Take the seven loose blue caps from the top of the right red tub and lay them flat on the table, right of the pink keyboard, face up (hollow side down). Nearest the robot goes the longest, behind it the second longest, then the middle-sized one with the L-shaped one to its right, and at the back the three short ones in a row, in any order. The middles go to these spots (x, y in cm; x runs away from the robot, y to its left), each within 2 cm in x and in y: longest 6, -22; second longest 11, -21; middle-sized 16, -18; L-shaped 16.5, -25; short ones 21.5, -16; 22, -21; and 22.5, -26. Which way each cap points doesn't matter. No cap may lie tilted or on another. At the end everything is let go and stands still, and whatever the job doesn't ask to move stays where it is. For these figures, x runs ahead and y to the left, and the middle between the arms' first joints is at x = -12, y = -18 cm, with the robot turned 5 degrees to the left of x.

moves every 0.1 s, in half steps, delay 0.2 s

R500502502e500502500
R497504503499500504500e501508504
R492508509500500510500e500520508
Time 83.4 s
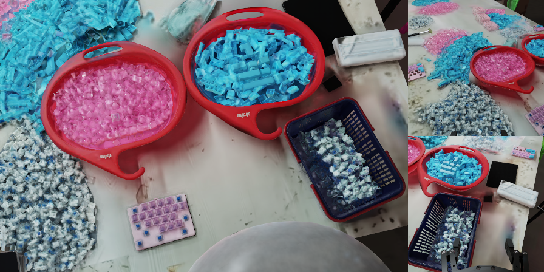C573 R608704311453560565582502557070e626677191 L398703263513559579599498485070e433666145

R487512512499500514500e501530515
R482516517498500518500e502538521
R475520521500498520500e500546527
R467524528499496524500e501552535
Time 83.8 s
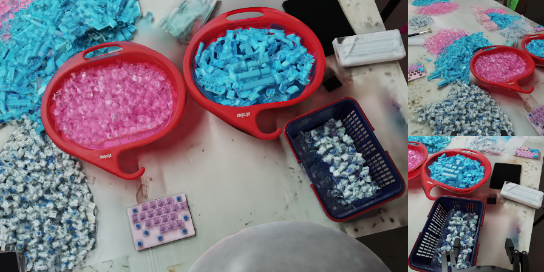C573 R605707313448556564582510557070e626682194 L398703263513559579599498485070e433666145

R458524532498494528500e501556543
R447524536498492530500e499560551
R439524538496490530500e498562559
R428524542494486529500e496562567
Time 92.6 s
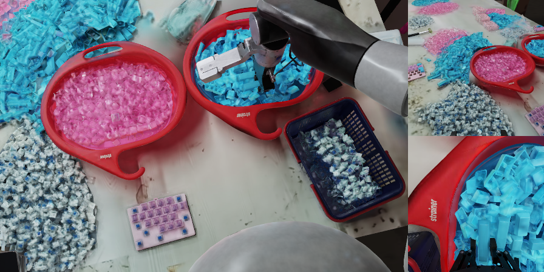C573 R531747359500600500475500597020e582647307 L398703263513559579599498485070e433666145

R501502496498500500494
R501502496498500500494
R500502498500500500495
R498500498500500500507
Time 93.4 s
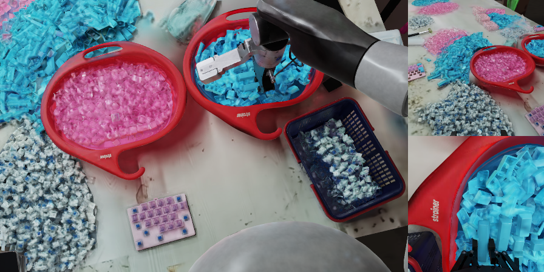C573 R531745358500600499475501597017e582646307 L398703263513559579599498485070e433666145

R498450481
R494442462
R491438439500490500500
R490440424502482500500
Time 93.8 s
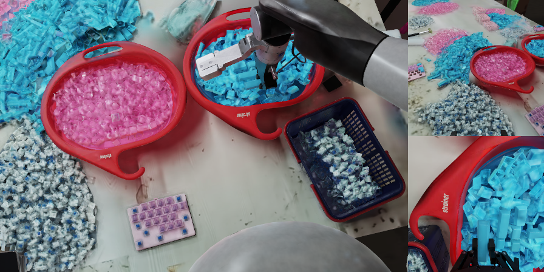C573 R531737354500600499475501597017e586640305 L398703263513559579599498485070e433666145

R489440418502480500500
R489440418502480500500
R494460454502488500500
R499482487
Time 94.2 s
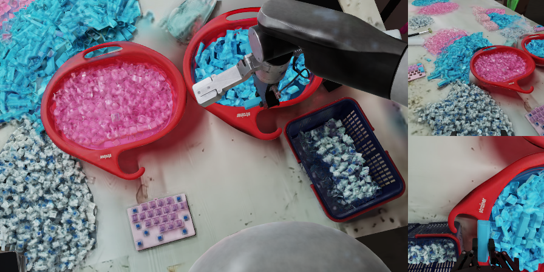C573 R529725337501600499462501592017e592632301 L398703263513559579599498485070e433666145

hold
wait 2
R497502497e500500500
R486510489500496502500e493500503
R469522475499494506500e487500505
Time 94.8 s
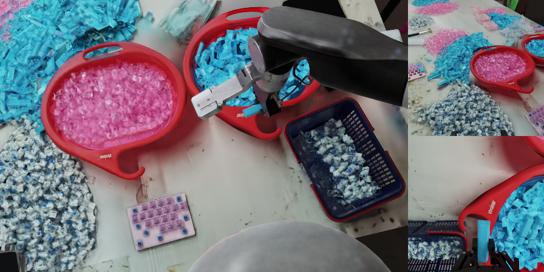C573 R529724336500600500461500592017e593630300 L398703263513559579599498485070e433666145

R458534458496492507500e478502508
R450544446496492507500e472502508
R445552433496490507500e463502510
R443558420494490507500e459504512
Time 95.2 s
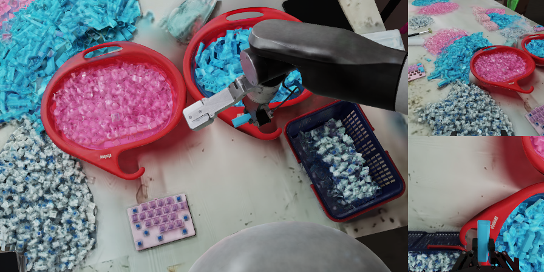C573 R520729329494600499458498591017e589630301 L398703263513559579599498485070e433666145

R448562411494492507500e455506511
R454564402494494507500e453506510
R465566394493496505500e449506508
R476564393493498503500e447508507
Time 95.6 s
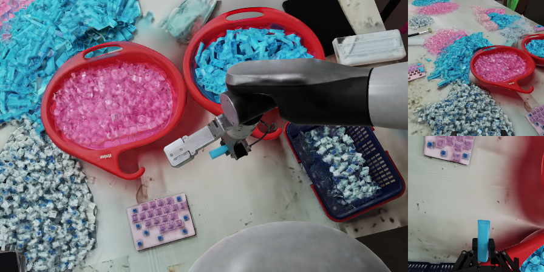C573 R509741313488599496454498589017e581631303 L398703263513559579599498485070e433666145

R490562396496500499500e448510505
R504560396497502495500e446512505
R519556402497504493500e448512503
R531550411500504492500e451512500
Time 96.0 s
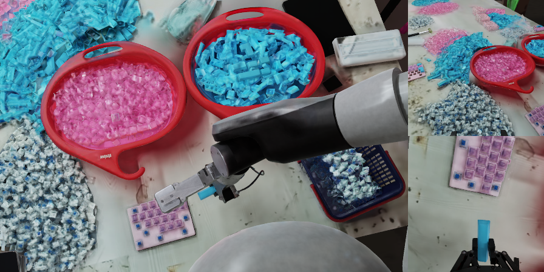C573 R505753293486599494456499590017e571632304 L398703263513559579599498485070e433666145

R540544421502502490500e453510498
R543536432503502488500e455512499
R547530443503502488500e462512498
R545524452504502489500e466510497
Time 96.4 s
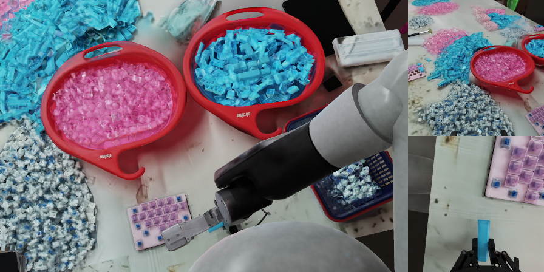C573 R512762278492600496459500591017e562634304 L398703263513559579599498485070e433666145

R541518462504502489500e472510496
R533512472504500493500e480506498
R520506484e488504497
R508502491e496502499
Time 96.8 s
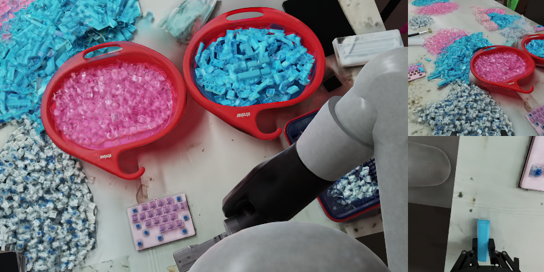C573 R520765270499600500461499592017e557636303 L398703263513559579599498485070e433666145

hold
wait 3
R502506498
R502512498
R500512500e523538517
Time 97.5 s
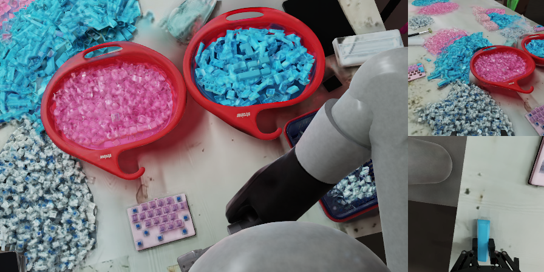C573 R521766270499600500461500592017e557637304 L398703263513559579599498485070e433666145

R498510502e535546520
R497506495498502500514
R497502497498502500510
R497502495498502500507
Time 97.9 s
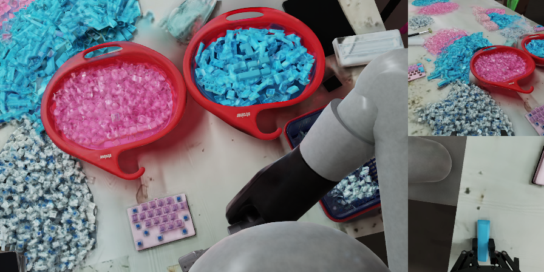C573 R521767270500600501460499592019e560641305 L398703263513559579599498485070e433666145

R500504492
R500504492
R499504494
R499490494
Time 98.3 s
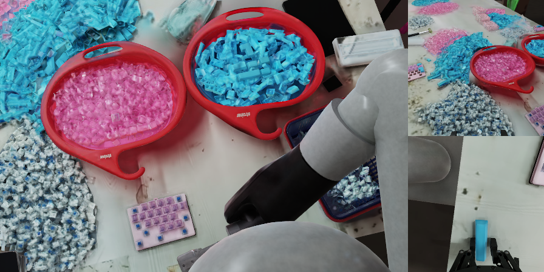C573 R521767271500600501461499592023e560642306 L398703263513559579599498485070e433666145

R499478494
R496458518e550490505
R491446543e565480502
R481444568499506504500
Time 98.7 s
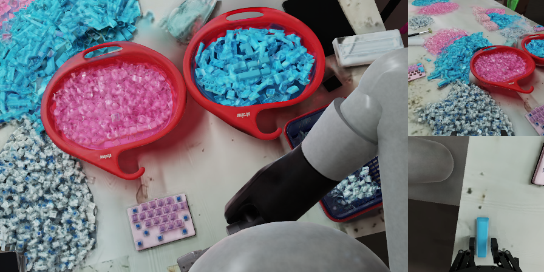C573 R521763271502600500460501592025e563639305 L398703263513559579599498485070e433666145

R479442588502508502500
R478440602503510503500
R479440600503510503500
R479440600504510501500
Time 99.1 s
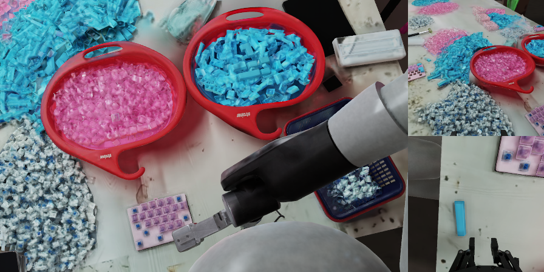C573 R518752284501600498464502593025e572632304 L398703263513559579599498485070e433666145

R479442598504510501500
R481442598504510501500
R481442596504510501500
R481442598503510503500e504486493
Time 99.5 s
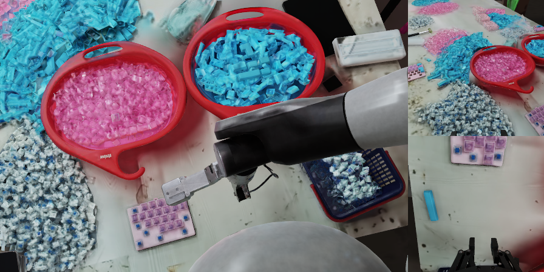C573 R515741302501600498470502595025e575625301 L398703263513559579599498485070e433666145

R481442596503510503500e501494496
R480442594502510502500
R478440591502508500500
R487464559504506499500
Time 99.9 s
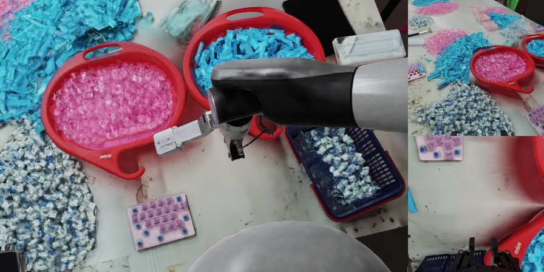C573 R511730321500600498476502597025e575622299 L398703263513559579599498485070e433666145

R495486523e502506502
Re509508506
hold
hold
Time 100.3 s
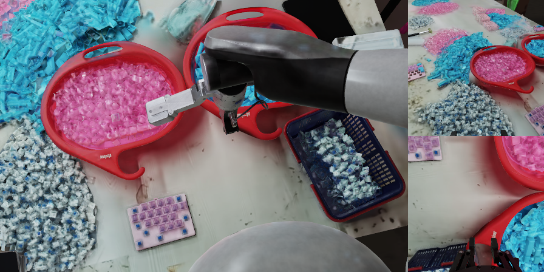C573 R510725328500600500478500598025e573621299 L398703263513559579599498485070e433666145

hold
R498502510500500502500e501506504
R493510533499500506500e499520512
R492520564500500508500e496538520
R500532588501500506500e494554527
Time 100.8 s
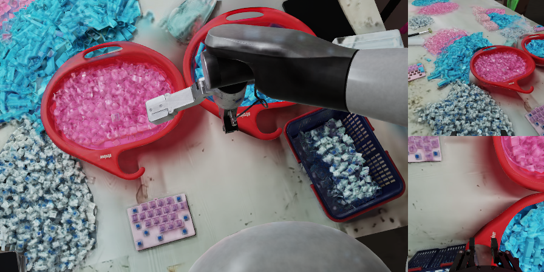C573 R509726331499600500478500597025e573624300 L398703263513559579599498485070e433666145

R514544599e492568529
R533556601e492574527
R550562592498502498500e495572523
R561560577497502493500e496566518
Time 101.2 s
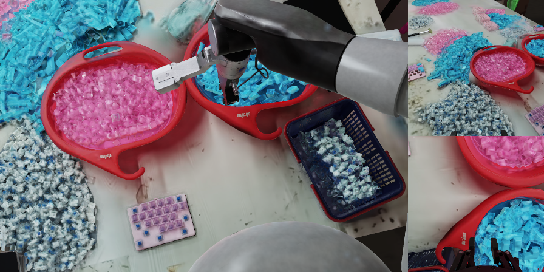C573 R512733351496600501477498597025e572635305 L398703263513559579599498485070e433666145

R558550553497502493500e497554512
R536532530e501532506
R514514511e502514502
R503504503
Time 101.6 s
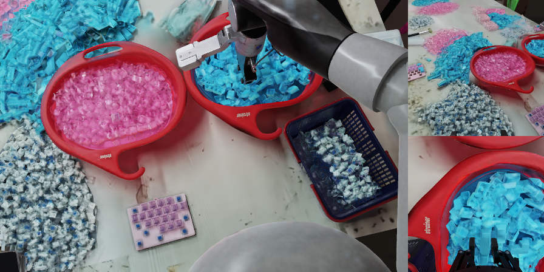C573 R523742363500600500478500598025e571645308 L398703263513559579599498485070e433666145

hold
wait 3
R500506500
R502514500
R502518500
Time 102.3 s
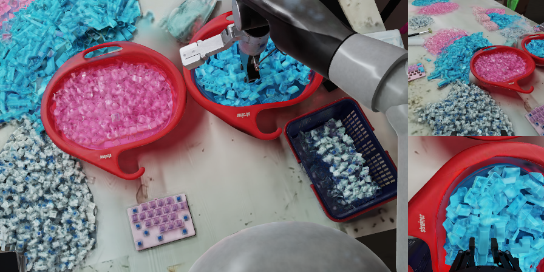C573 R523743363500600500478500598025e571647308 L398703263513559579599498485070e433666145

R500516500
R500516500
R500516500
R498510500500500498495
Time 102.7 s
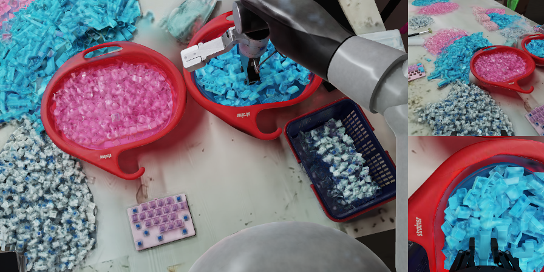C573 R524746363499600500478500598025e571648308 L398703263513559579599498485070e433666145

R498504500500500498495
R498502498500500500494e506508501
R500502498500500500494e508508502
R501502496498500502494
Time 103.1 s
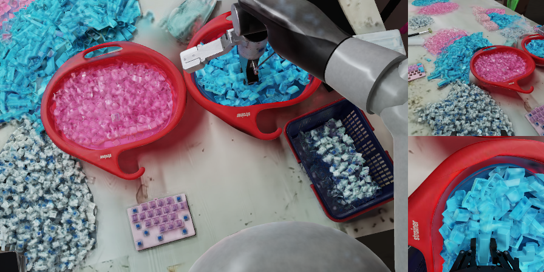C573 R523747363500600501478499598020e571649308 L398703263513559579599498485070e433666145

R500500498498500500494
R500500500500500500494
R498500500500500500495
R498500500500500500495
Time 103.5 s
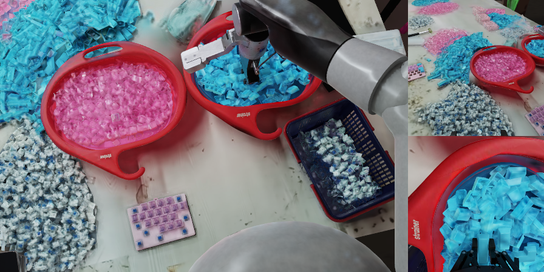C573 R524747363500600500478500598017e572650308 L398703263513559579599498485070e433666145

R500486500500500500507
R498474500
R492456482
R483444464
R472436439502488500500
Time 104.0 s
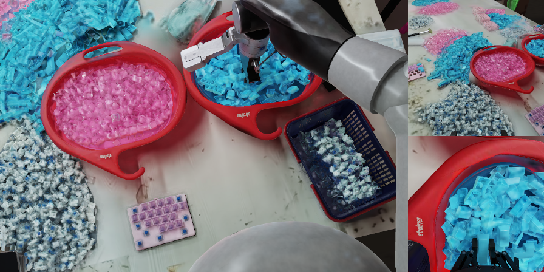C573 R523744361500600499479501598017e573647308 L398703263513559579599498485070e433666145

R468434421502478500500
R466432413502474500500
R465432415502474500500
R478458450502484500500
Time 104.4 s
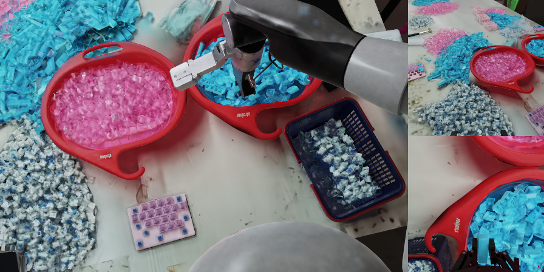C573 R517732346500600499467501594017e577637305 L398703263513559579599498485070e433666145

R493482486
hold
hold
hold
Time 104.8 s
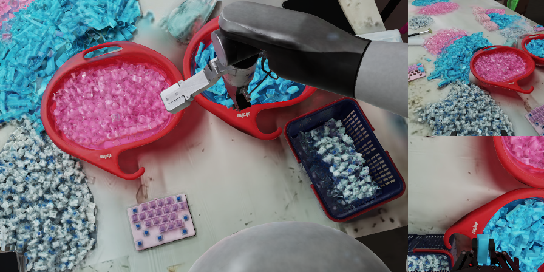C573 R515726340500600500460500592017e579632304 L398703263513559579599498485070e433666145

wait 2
R497504495e500500500
R487514485500498502500e496502501
R473528472499496506500e489502502
R465542454499494506500e483504503
R460552438499492506500e479506504
R457560423496492507500e472506504
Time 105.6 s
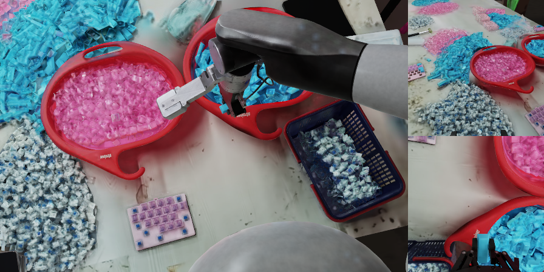C573 R509732334496600500459498591017e577632304 L398703263513559579599498485070e433666145

R462568412494494507500e469508503
R469570405495496505500e467508503
R481570398e465510503
R494568396e465510503
